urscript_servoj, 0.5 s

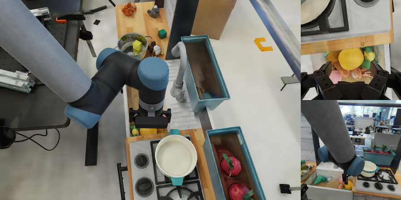R joints -212 -35 97 -154 -97 61, 595 -247 5, -4 -11 -99, -100 5 4, 76. Camera 580 -488 669, 3 46 -89, 100 -5 1
servoj([-3.6997, -0.6144, 1.6982, -2.6806, -1.6875, 1.0572])
rq_move(27)

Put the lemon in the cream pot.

servoj([-3.6931, -0.5500, 1.6736, -2.7181, -1.7125, 1.0375])
